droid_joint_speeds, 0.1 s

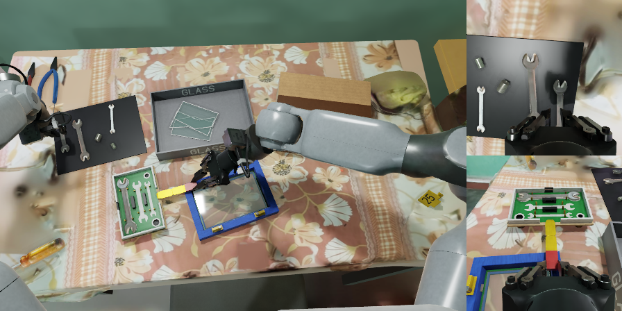R joints 29 60 -83 90 60 -16 -41, 425 117 39, -16 65 -74, 97 24 0, 20. L joints -62 -59 151 -72 17 -31 4, 591 489 35, 25 8 -97, -33 94 0, 17. Camera 117 26 916, 41 -1 -91, -4 -100 0

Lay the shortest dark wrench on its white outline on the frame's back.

[0.00, 0.00, 0.00, 0.00, 0.00, 0.00, 0.00, 1.00, 0.07, 0.00, 0.04, 0.15, 0.02, -0.06, -0.11, 0.82]
